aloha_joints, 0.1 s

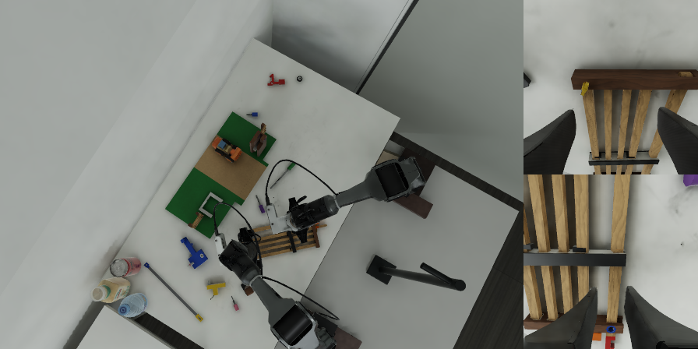R joints 53 114 -80 1 59 6, 230 6 44, -1 0 -100, 70 -72 0, 23. L joints -17 111 -73 -16 64 -53, 304 151 41, -19 -17 -97, 69 -73 0, 72. Camera 291 131 1440, 8 -14 -99, -86 -50 0
[-0.302, 1.941, -1.275, -0.278, 1.123, -0.925, 0.82, 0.917, 1.986, -1.393, 0.023, 1.032, 0.109, 0.26]

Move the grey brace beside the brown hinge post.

[-0.303, 1.933, -1.275, -0.278, 1.124, -0.927, 0.77, 0.917, 1.986, -1.393, 0.023, 1.032, 0.109, 0.25]
